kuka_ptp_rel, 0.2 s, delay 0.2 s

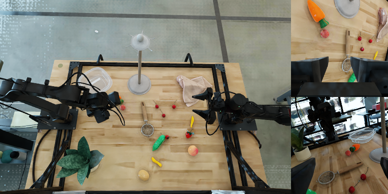R joints -5 1 1 -2 2 14, 28 -217 200, 13 99 -5, 96 -13 -24, 80. L joints 2 62 49 -45 -14 77, 22 185 179, 21 -53 -82, 16 -81 56, 42. Camera -313 52 1052, 40 -3 -91, 0 -100 3

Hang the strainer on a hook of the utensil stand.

L: PTP_REL {A1 -1.47, A2 -3.00, A3 -0.01, A4 -1.82, A5 -1.53, A6 -1.40}
L: GRIP(41.8)
